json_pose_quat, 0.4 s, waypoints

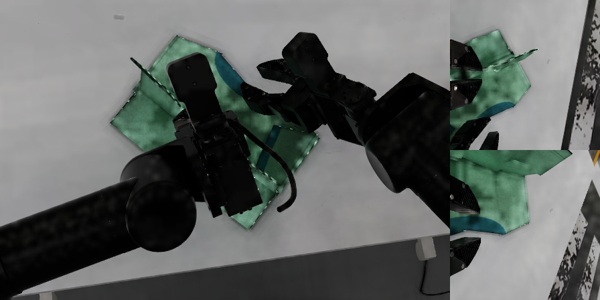R 538 -115 68, 56 48 -67, 62 -78 -5, 32. L 460 -4 176, 56 11 -82, 22 -98 2, 11. Camera 139 8 1161, 26 -4 -96, -17 -99 0
{"right": {"position": [0.538, -0.115, 0.068], "rotation": [0.154, -0.867, -0.291, -0.374], "gripper": 0.032}, "left": {"position": [0.460, -0.004, 0.176], "rotation": [0.021, -0.947, -0.108, -0.300], "gripper": 0.011}}

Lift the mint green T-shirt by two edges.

{"right": {"position": [0.543, -0.108, 0.057], "rotation": [0.151, -0.867, -0.288, -0.378]}, "left": {"position": [0.455, 0.005, 0.184], "rotation": [0.023, -0.947, -0.103, -0.304], "gripper": 0.000}}
